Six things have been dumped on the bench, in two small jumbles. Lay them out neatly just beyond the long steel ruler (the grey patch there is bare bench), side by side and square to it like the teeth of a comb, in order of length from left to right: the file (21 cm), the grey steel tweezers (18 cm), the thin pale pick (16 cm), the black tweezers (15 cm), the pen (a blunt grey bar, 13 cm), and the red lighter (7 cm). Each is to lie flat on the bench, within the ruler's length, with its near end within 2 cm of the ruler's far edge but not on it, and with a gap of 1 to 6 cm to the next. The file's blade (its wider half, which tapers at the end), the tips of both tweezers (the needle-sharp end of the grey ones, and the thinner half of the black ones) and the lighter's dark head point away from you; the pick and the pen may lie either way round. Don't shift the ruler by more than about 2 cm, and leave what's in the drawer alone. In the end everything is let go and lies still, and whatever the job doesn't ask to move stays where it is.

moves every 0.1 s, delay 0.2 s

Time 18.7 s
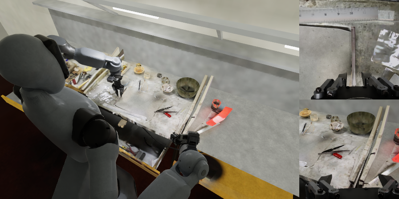C547 R543692371511560579599501486090e470659252 L440749488499600496407501538029e361633477

L511477510502497500500
L522472519503494500500
L538476531505491499500
L544484538507489499500
L546492540507488498500
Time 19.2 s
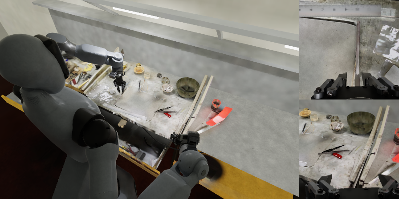C547 R543692371511560579599501486090e470659252 L446741492499600498406499533029e366631477

L546497540506488498500
L543500539506488498500
L541500537506488498500
L532501529504491499500
L524501523503493499500
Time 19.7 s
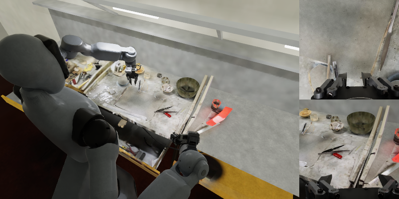C547 R543692371511560579599501486090e470659252 L469738511501600510401500514029e387633475

L513501515502495499500
L507501509501497499500
L503501504
L502500500
hold
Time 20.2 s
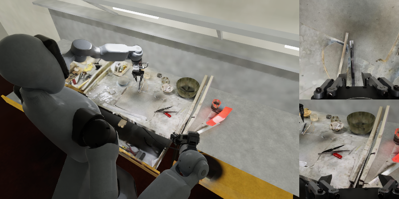C547 R543692371511560579599501486090e470659252 L478739519501599514400500505029e399637471

hold
L501505501500499500491
L501511502500499500491
L501518503500499500493
L499521504
L499518503
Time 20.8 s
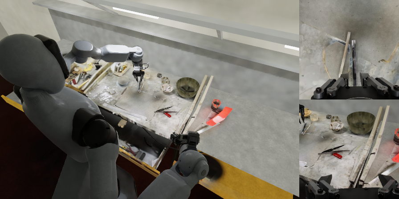C547 R543692371511560579599501486090e470659252 L478742520502599514400501504022e400639471

L498514502
L499509502
L499508502
L500506502
L499504501
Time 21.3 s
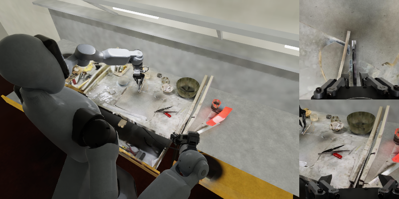C547 R543692371511560579599501486090e470659252 L478749521501599514400501504021e402644470

L499502501
hold
hold
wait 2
L500501500500500500479
L500501500500500500479
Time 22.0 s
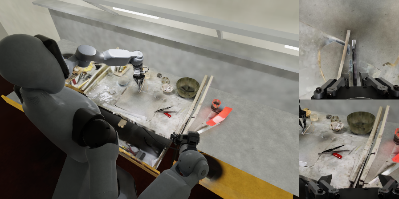C547 R543692371511560579599501486090e470659252 L478750521501599514400501504021e403645469

L499501500500500500488
L500501500500500500492
L500501500500500500492
L499502500500500500492
L499496499
L499490499
L499479501
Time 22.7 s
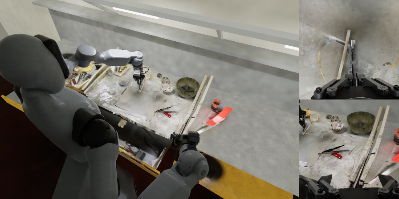C547 R543692371511560579599501486090e470659252 L478750521501599514400501504008e403644469

L500470502
L501474502
L502482501
L500492500
L500496501
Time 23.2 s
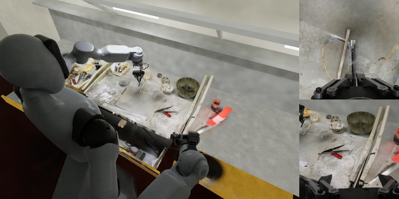C547 R543692371511560579599501486090e470659252 L478741521501599514400500504008e401640470

L499498501
L499498501
L500498501
L500498501
L500498501
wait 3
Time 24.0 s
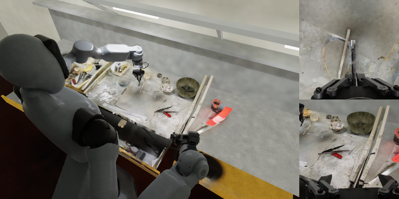C547 R543692371511560579599501486090e470659252 L478740521501599514400501504008e400638471

hold
L500494496
L500488491500501500492
L502483472500506500492
L503483454500509500492
L504489437499512500492
L504495431500513500492
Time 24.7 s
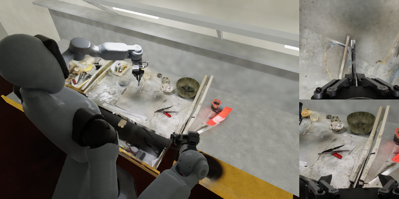C547 R543692371511560579599501486090e470659252 L478734514502599514400501507008e396634472

L503500429500514501492
L503502429499514501492
L502512434500512500492
L502521438500512500492
L501529452499509501492
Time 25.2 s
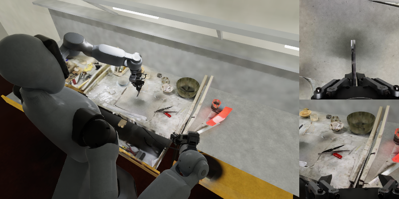C547 R543692371511560579599501486090e470659252 L480733482504599514404500527008e392628473

L500531468499506501492
L499527485500503500492
L499523492e501520501
L499516497e500518501
L500512497
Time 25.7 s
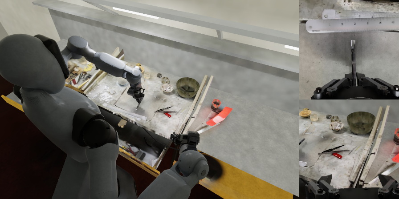C547 R543692371511560579599501486090e470659252 L480745465506599513407501538008e395633472

L501507500
L501506500
L500504499
L500503499
L501502499
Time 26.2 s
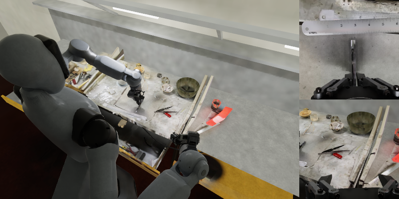C547 R543692371511560579599501486090e470659252 L480749465506599513407501538008e395637473

L501502499
L500502499
L500502499
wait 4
L500499500500500500522
L500498500500500500522
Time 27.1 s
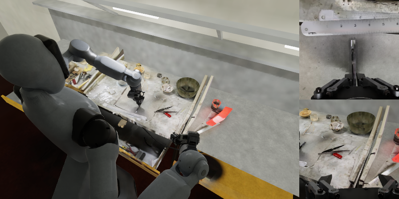C547 R543692371511560579599501486090e470659252 L480750465506599513407501538008e395638473

L500497500500500500518
L500497500500500500505
L500491500
L500484500
L502475517500499500500
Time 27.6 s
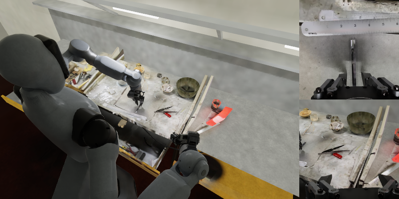C547 R543692371511560579599501486090e470659252 L480749465506599513408500538029e395637473

L502471533500497500500e489493503
L504476553501495499500e490497503
L505485561500494499500
L503493567500493500500
L504496567501493499500
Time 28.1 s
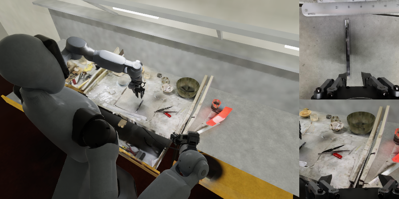C547 R543692371511560579599501486090e470659252 L481739478505599513407500536029e393634473

L504499562501494499500
L503501560500494500500
L501501549500495500500
L501502538500495500500
L501502524
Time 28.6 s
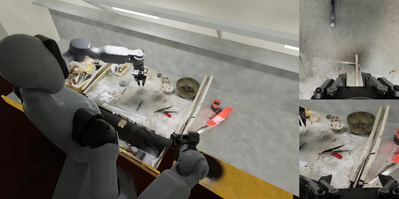C547 R543692371511560579599501486090e470659252 L483738508504599513404500528029e397637472

L501502514
L499501506
L499500502
hold
hold
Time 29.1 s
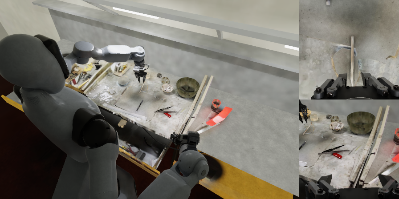C547 R543692371511560579599501486090e470659252 L483739516504599513403500525029e401640470

L501506501502501499491
L503511501503502499491
L501518501502502500494
L501521502
L501518502
L500514502
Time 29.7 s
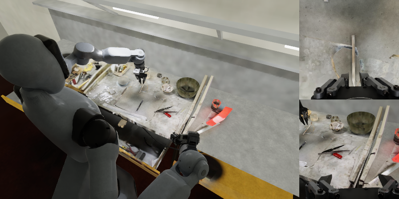C547 R543692371511560579599501486090e470659252 L484744517505599516404501527021e402642470

L500509503
L500508502
L500505501
L500504501
hold
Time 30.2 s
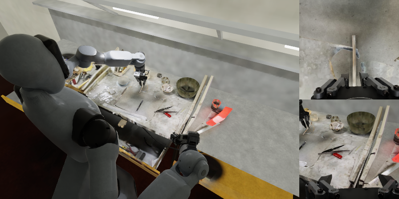C547 R543692371511560579599501486090e470659252 L485750518505599516404500527021e404645469

hold
hold
hold
L500500500501500500479
L500501500501500500479
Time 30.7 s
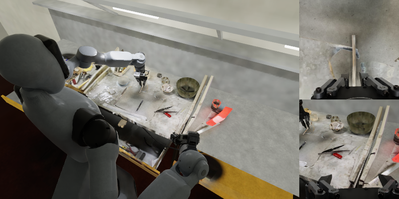C547 R543692371511560579599501486090e470659252 L485750518505599516404500527021e404646468

L500501499500500500488
L499501501500500500491
L499501501500500500491
L500501500500500500491
L499496500
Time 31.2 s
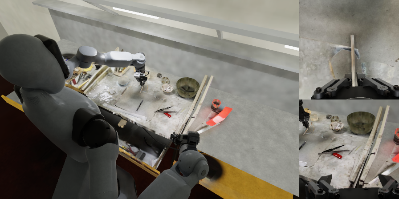C547 R543692371511560579599501486090e470659252 L485751518505598517404500528009e404646468

L499490499
L500479500
L501470502
L502474502
L501482501
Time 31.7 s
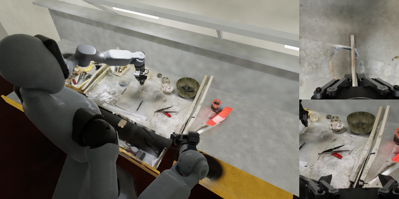C547 R543692371511560579599501486090e470659252 L484746518505599516404500528009e403644469

L500492499
L500496500
hold
hold
hold
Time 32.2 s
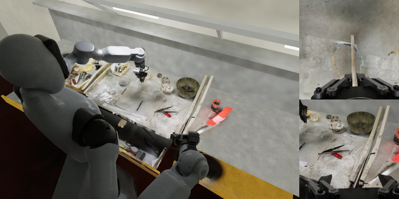C547 R543692371511560579599501486090e470659252 L485740518505598517404500528009e401639470

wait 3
L499494497
L497489494
L489484479500502500491
L481483465500504500491
L474488451500505500491
L472494442499506500491
L469502439499507500491
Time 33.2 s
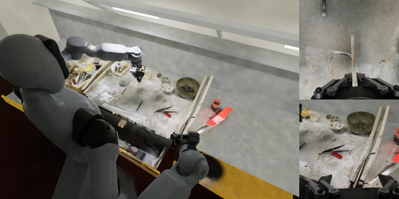C547 R543692371511560579599501486090e470659252 L478733509505598517404500528009e391634474

L468506441500506500491
L471517447500505501491
L475525452499505501491
L482530467499504501491
L487530480
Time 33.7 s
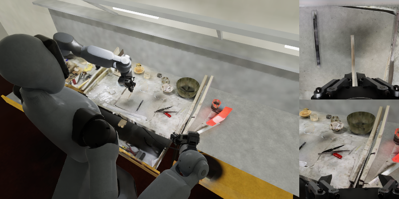C547 R543692371511560579599501486090e470659252 L464736483507598517407501536009e375630477

L494524491
L497519495
L499514498
L500511499
L500508499
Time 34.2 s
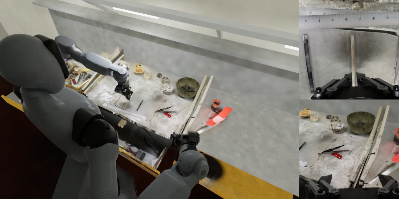C547 R543692371511560579599501486090e470659252 L460747476507598516407500538009e374635477

L501506499
L501504499
L501503500
L501502500
L500502499
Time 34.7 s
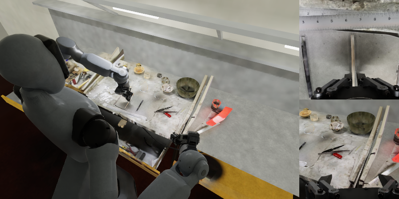C547 R543692371511560579599501486090e470659252 L460750476507598516407500538009e374636477

L500502499
L500502499
hold
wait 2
R499501507500499498460 L500499500500500500515
R497501514500498496460 L500497500500500500515
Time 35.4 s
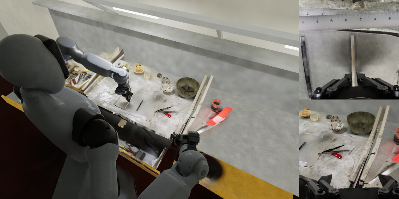C547 R543692371511560579599501486090e470659252 L460750476507598516407500538009e374636477

R492505530500494490460e515486500 L500497500500500500512
R490508542500491486468e523482501 L500497500
R483517550499489485479 L500491500
R484521553498489484490 L500484500
R482523552495486483500 L492471507
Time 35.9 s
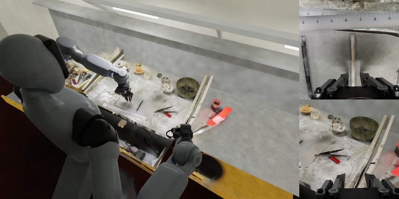C547 R543694384515558580598484493035e478655253 L460749475507598516408500538022e373635477

R483524549493485482500e558478523 L483462512501500499500
R486524544491484482500e560475530 L473455519502499499500
R485526538488483482500 L467453520502500499500
R490524533487483482500 L462455524503500499500
R492523530486483482500 L460458525503500499500
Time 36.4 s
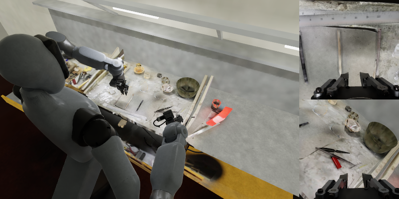C547 R536705409516562577586453521029e504647265 L451733481507598517408500538022e362627476

R494523528484482483500 L457464526503499499500
R493522527483482484500 L455467527503499499500
R496520527483482485500 L451474529504499499500
R495521527482482487500 L449478531504499499500e448496477
R498522527481482489500 L448486529503499499500e452500475
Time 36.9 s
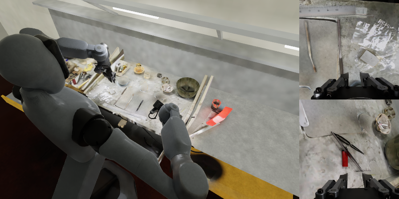C547 R532717424515577562555442560029e529638291 L430714494508597523408499538022e336621470

R498522528480482490500 L451490529503499499500
R499522528479484491500 L460496522
R499523528477485493500 L470498517502499499500
R500522527477486495500 L482499512
R502521527477488496500 L488500506
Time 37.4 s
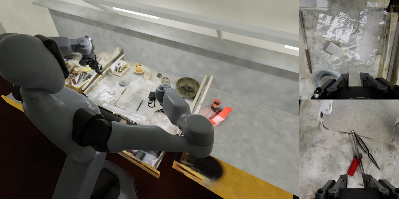C547 R528729437513593534521464591029e541629330 L407709507509596528407498538022e316623460

R502518520481491497500 L495500503
R503514516486494498500 L497500502
R504510508491497499500
R502506506495499500500 Le501494499
R502503502 Le501494499
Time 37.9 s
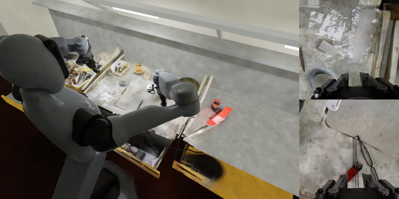C547 R527738447514599504502496600029e536625365 L403708510509595529407498537022e312624457

hold
hold
hold
hold
hold
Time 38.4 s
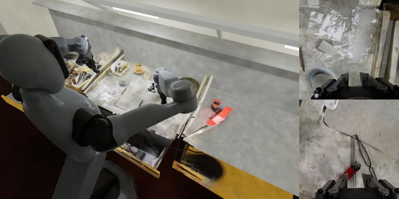C547 R527739448514599501501499600029e534626369 L403709510509595528407498537022e312623457

hold
hold
hold
R502506500499500500492
R505511501500499500492
R505515500500500500494
